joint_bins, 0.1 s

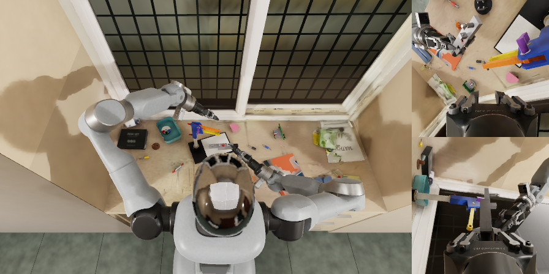R joints -25 30 -70 96 -44 -8 62, 421 -88 224, 56 78 29, -28 -15 95, 22. L joints 118 63 -62 -90 40 -32 -21, 537 -1 322, 11 -63 -77, 60 66 -46, 32. Camera -151 26 1309, 50 2 -86, 0 -100 -2

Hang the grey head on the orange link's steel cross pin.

131 131 129 119 120 127 135 0 126 131 132 128 127 130 125 81
